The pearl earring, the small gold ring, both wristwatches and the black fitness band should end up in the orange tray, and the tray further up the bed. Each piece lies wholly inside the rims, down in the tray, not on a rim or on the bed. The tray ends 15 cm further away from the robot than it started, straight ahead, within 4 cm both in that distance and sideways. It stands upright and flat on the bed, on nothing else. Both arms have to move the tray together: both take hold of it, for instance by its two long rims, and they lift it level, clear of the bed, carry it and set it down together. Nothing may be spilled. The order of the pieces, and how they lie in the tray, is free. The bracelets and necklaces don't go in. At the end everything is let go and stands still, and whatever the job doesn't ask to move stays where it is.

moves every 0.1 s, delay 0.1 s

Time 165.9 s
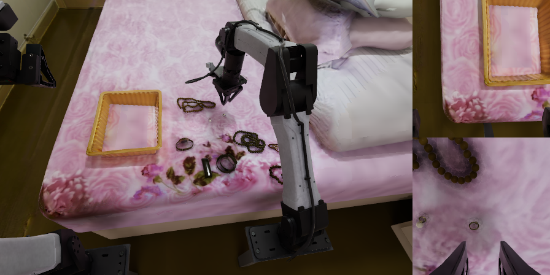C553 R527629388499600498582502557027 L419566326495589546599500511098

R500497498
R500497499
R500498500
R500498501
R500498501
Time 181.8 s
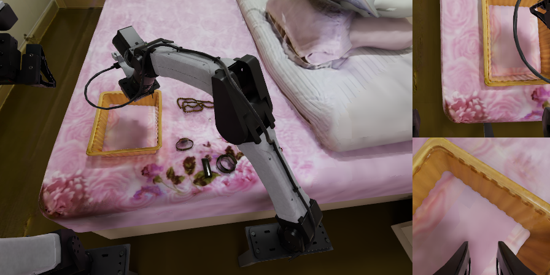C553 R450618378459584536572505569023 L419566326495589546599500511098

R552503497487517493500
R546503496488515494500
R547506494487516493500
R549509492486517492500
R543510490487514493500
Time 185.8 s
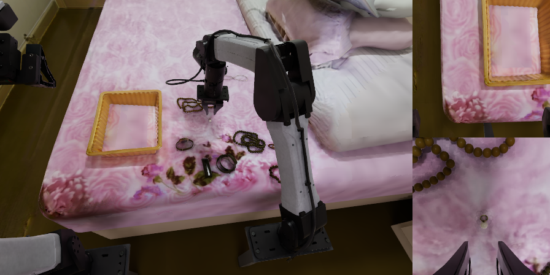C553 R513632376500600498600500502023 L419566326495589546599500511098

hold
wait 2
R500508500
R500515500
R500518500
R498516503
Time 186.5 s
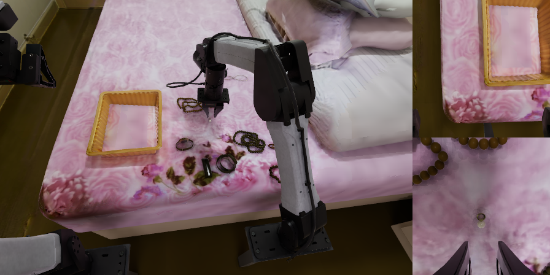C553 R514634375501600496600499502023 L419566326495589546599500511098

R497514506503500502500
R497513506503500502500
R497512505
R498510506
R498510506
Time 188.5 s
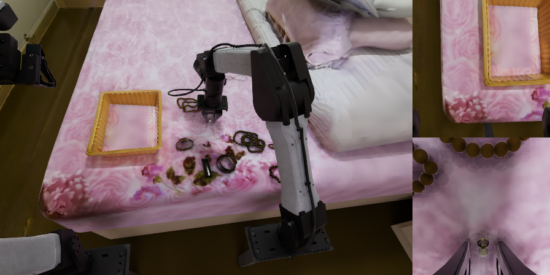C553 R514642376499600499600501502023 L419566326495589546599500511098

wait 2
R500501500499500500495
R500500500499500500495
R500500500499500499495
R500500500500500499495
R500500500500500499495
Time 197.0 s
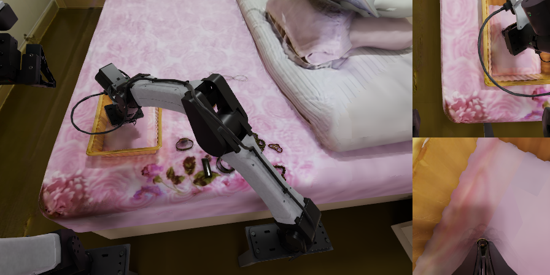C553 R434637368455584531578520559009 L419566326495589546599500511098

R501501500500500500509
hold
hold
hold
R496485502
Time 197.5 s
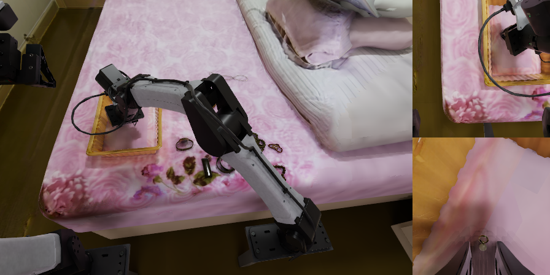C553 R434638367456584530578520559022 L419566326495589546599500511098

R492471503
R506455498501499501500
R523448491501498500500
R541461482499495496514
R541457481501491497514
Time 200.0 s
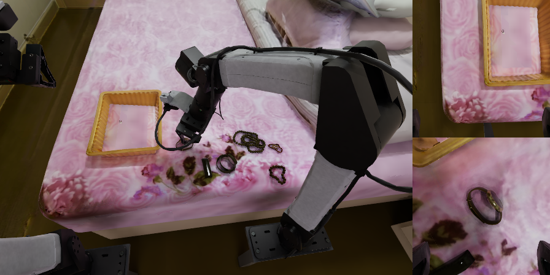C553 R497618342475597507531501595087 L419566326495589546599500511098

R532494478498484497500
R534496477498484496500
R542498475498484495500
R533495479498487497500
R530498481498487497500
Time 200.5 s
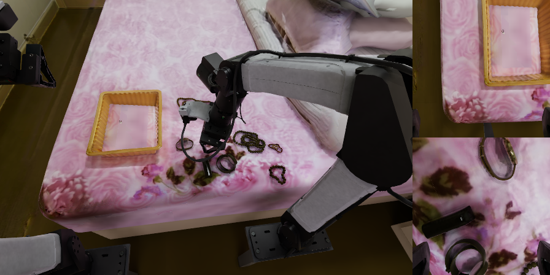C553 R511619336481598502515501599087 L419566326495589546599500511098

R528501483499488497500
R528504482498490497500
R525503484499491497500
R520500487499492498500
R514498490499494499500
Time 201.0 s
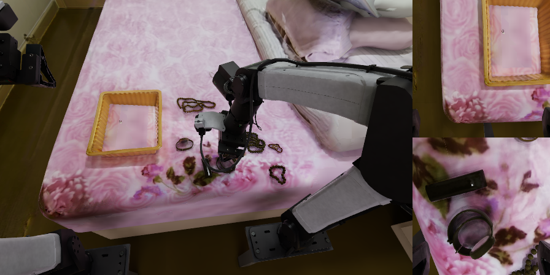C553 R521622332485599500504501600087 L419566326495589546599500511098

R510499492499495499500
R507501492499496500500
R506503492499497500500
R506503494
R505503496500498500500
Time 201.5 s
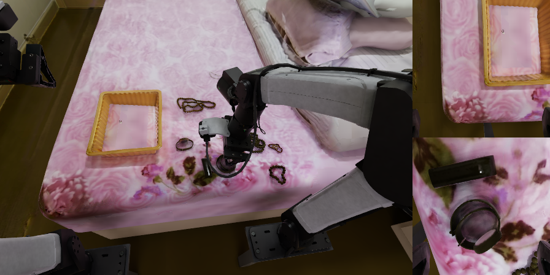C553 R524624330487599498500502600087 L419566326495589546599500511098

R504503496
R503501496
R503498496
R502496497
R502496497
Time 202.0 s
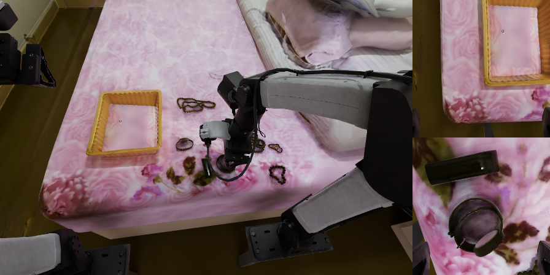C553 R524626330487599499499501600087 L419566326495589546599500511098

R502496496
R502496496
R502496496
R502496495
R501498495
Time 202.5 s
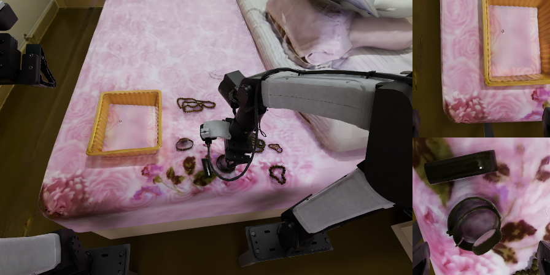C553 R525626330487599499499500600087 L419566326495589546599500511098

R500499496
R500500497
hold
hold
hold
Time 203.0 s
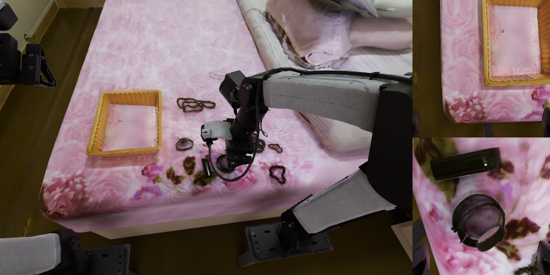C553 R525625329487599498498501600087 L419566326495589546599500511098

hold
hold
hold
R500511500500499500500
R501521499
R500519500
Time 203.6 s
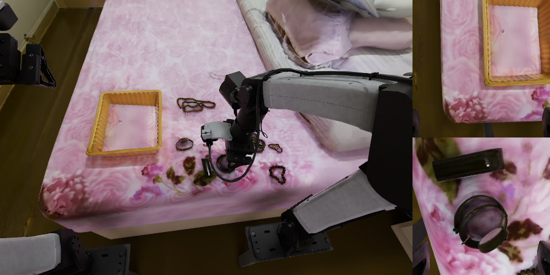C553 R525627328487599497498502600087 L419566326495589546599500511098

R499519503
R497519506
R498522505
R498518504
R497515506
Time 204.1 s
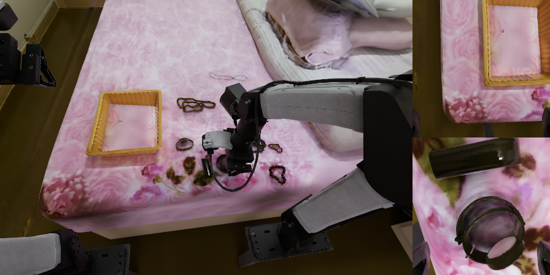C553 R526633326487599497498503600087 L419566326495589546599500511098

R496512506
R497514505
R498514504
R498511504
R498511504
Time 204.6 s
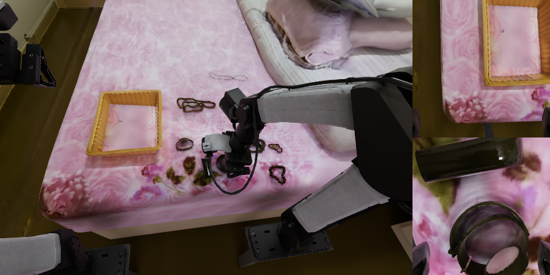C553 R526637327487599498498502600087 L419566326495589546599500511098

R498512504
R499511503
R499509502500499500495
R498506503500499500495
R498505503500499500492
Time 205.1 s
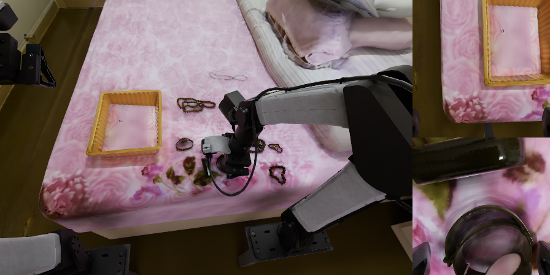C553 R526639327486599498497502600085 L419566326495589546599500511098

R499505502500499500492
R499505502500500500492
R499504502500500500492
R499503501500500500492
R500502500500500500492
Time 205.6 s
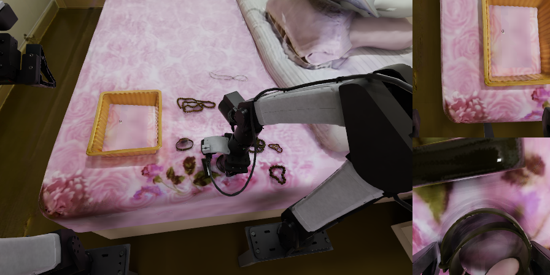C553 R526640328486599498497501600070 L419566326495589546599500511098

R500501500500500500492
R500500500500500500492
R500500499499500500492
R500500500499500500492
R500500500500500500492
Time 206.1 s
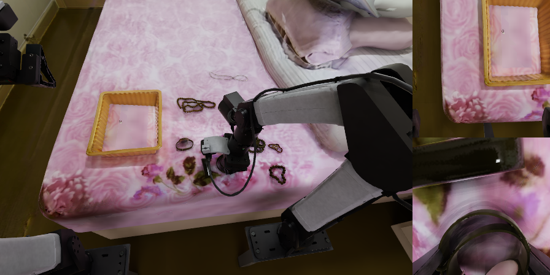C553 R525640328486599498497501600058 L419566326495589546599500511098

R500500499500500499492
R500500500500500499495
R500500500500500499495
R501500500500500499506
hold
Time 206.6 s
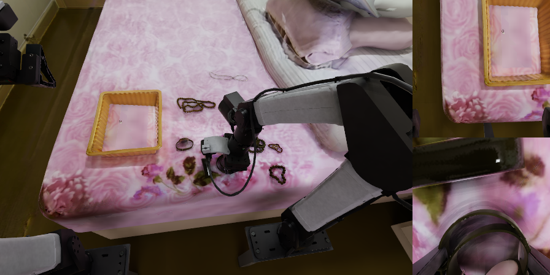C553 R525640328486599498497501600057 L419566326495589546599500511098

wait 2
R499489501
R498478502
R484465511501501501500
R470455520504501503500
R461458523505501504500
R462469520503502504500
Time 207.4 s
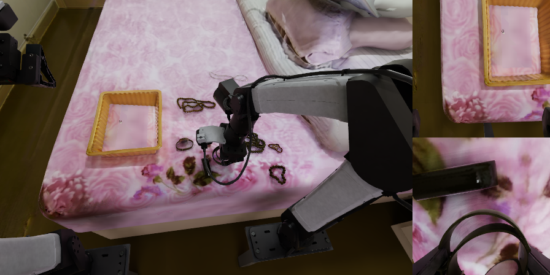C553 R520631333485599500496499600057 L419566326495589546599500511098

R466480516501503503500
R476487510500503502500
R472485514502503504500
R467484517503503505500
R460482522504502506500
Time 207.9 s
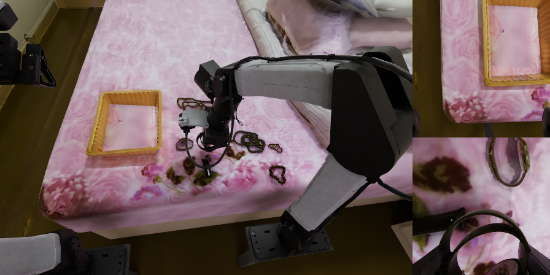C553 R508624339482598502497497600057 L419566326495589546599500511098

R467485518504502506500
R467485518504502506500
R465486519504502506500
R457484524505502507500
R464486520505502507500
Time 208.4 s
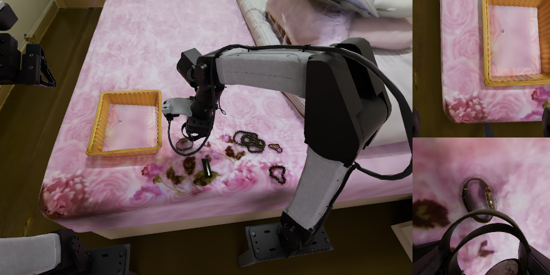C553 R496621346478597506498494600057 L419566326495589546599500511098

R465487519505502507500
R463487521505502507500
R455486526506502508500
R463488521505502507500
R464489520505502507500
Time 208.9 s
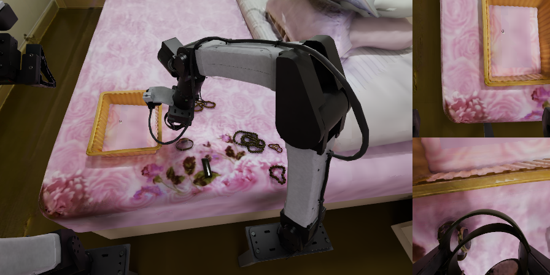C553 R482619354473596510499489599057 L419566326495589546599500511098

R462490522506502508500
R455489526507502508500
R463490521506502507500
R462492521506502507500
R461495523506502507500
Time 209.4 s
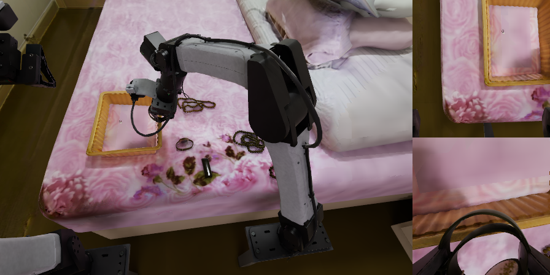C553 R470619361468594513500486599057 L419566326495589546599500511098

R456496528507503508500
R464497521506502506500
R468505519505502506500
R468509519506502506500
R465512522506502507500
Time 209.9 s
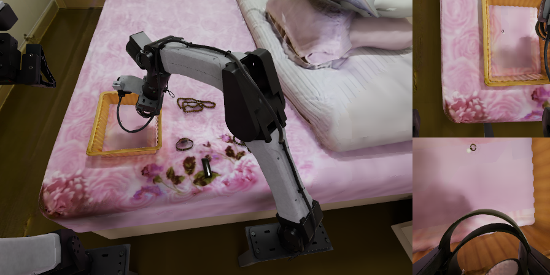C553 R458622368465592517502483599057 L419566326495589546599500511098

R471508518506502507500
R477508514506502507500
R482505512506502506500
R484506511506502506500
R486511509505501505500
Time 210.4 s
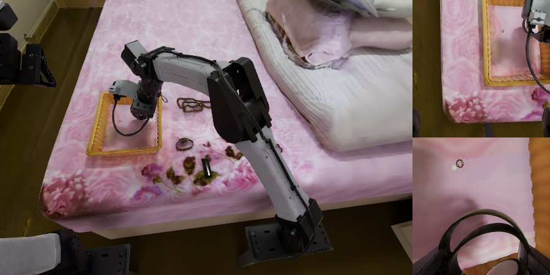C553 R452629371462591519503481598057 L419566326495589546599500511098

R488513506504501504500
R489511506504501504500
R489508506504501504500
R490506506504501504500
R490507506504501504500
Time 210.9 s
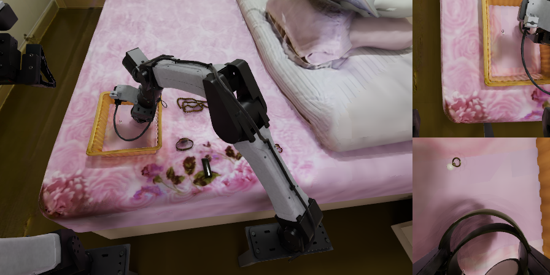C553 R451634372461590520503480598057 L419566326495589546599500511098

R491508505503501503500
R491505505503501503500
R491502504503501503500
R491499504503501503500
R491498504504501504500
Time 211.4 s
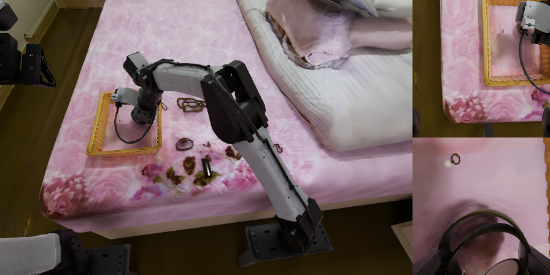C553 R451637372461590520503480598057 L419566326495589546599500511098

R492498504503501503500
R492498504503501503500
R492495504503501503500
R494496504503501503500
R497497503
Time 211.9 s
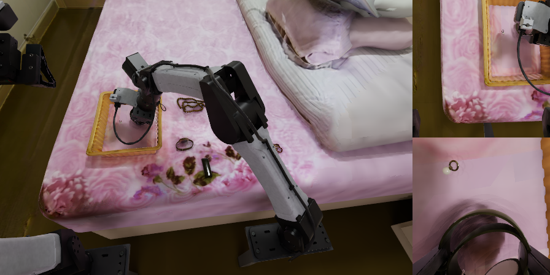C553 R449637373460589522504478597057 L419566326495589546599500511098

R499499502
hold
R501498500
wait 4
R501498500
R500498500
R500497500
R500497501
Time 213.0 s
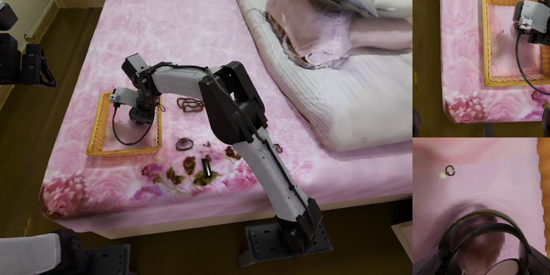C553 R449637373459588523505477597057 L419566326495589546599500511098

R500497500
R500497500
R500497500
R500497500
R500497500
R500498500500500500515
R500497500500500500515
R500498500500500500509
R500498500
R500498500
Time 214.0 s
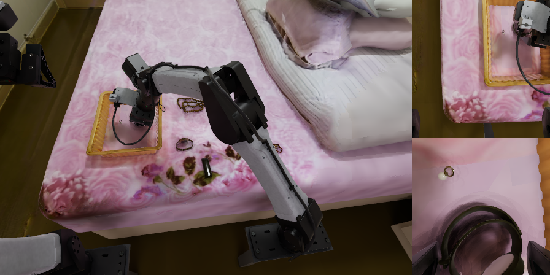C553 R449637373459588523505477597070 L419566326495589546599500511098

R500498500
R497484502
R493471505
R503453499500499500500
R517450490499498498500
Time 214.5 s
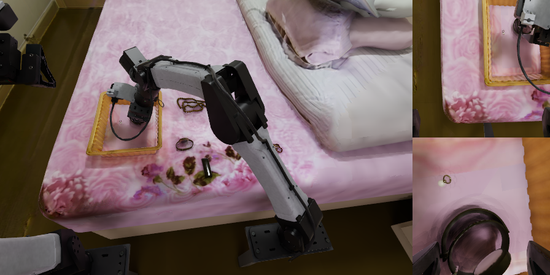C553 R447629375457587525506476597070 L419566326495589546599500511098

R536474476494496492500
R543482472493494490500
R544489471493492490500
R535497479494493492500
R536502480493492492495
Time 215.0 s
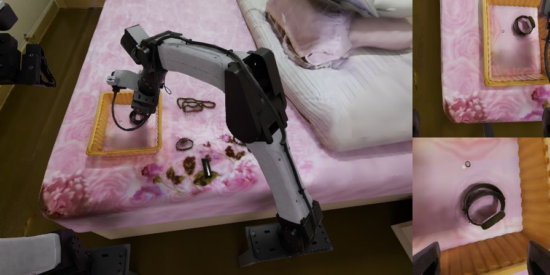C553 R457616367463591520500479598070 L419566326495589546599500511098

R537504478493491491495
R542505473492489490500
R534501478493491492500
R534501478493490493500
R536504477493490492500
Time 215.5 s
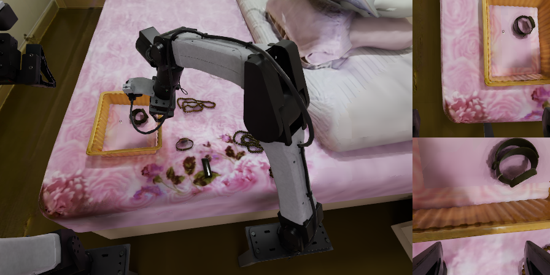C553 R470616360471595511490486598066 L419566326495589546599500511098

R543509471491489490500
R535507477492491492500
R531510479493491493500
R528513481494492494500
R527516481493492494500
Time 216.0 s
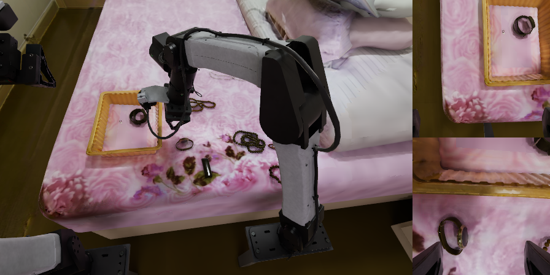C553 R483618352480598503480493598066 L419566326495589546599500511098

R524514484494493495500
R520511488495494496500
R515507490496496497500
R510507493497497498500
R508509495497497498500
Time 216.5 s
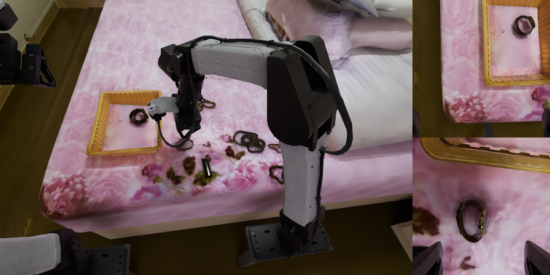C553 R489622348485599497474499597066 L419566326495589546599500511098

R508511495497497498500
R507512496498498498500
R507514497498498498500
R506514497498498498500
R506512498498498499500
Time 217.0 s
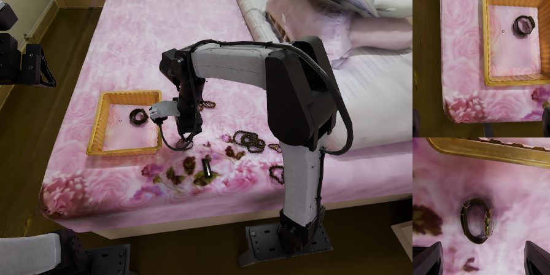C553 R490624347486599496473500596066 L419566326495589546599500511098

R505510498498498499500
R506509498498498498500
R505507498498499498500
R506507498498499498500
R506507498498499498500
R506507498497499498500
R505506498498499498500
